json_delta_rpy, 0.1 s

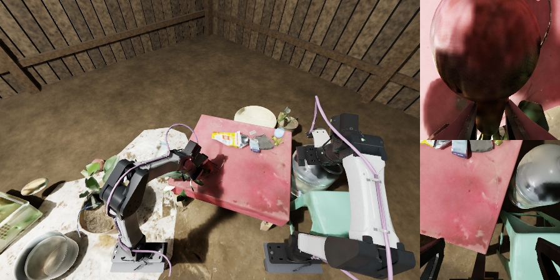R 272 -353 658, 44 -1 -90, 1 -100 1, 90. L 340 96 414, 25 -21 -95, -63 -78 1, 25. Camera -99 15 1220, 63 1 -77, 1 -100 -1

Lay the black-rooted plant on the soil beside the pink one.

{"left": {"position": {"x": -2.3, "y": 15.0, "z": 20.2}, "rotation": {"roll": 1.7, "pitch": 1.7, "yaw": -0.6}, "grip": 0.00}}
